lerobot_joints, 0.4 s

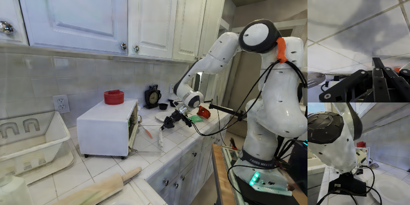R joints 8 8 -29 -146 102 143 -141, 497 -108 23, 63 34 -70, -48 88 -1, 0. Camera 326 628 448, 30 -90 -30, -94 -33 6
{"j1.pos": 8.3, "j2.pos": 7.8, "j3.pos": -29.1, "j4.pos": -146.3, "j5.pos": 102.4, "j6.pos": 143.3, "j7.pos": -141.4, "grip.pos": 0}

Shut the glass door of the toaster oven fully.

{"j1.pos": 11.1, "j2.pos": -1.4, "j3.pos": -27.3, "j4.pos": -144.1, "j5.pos": 87.2, "j6.pos": 150.9, "j7.pos": -122.0, "grip.pos": 0}
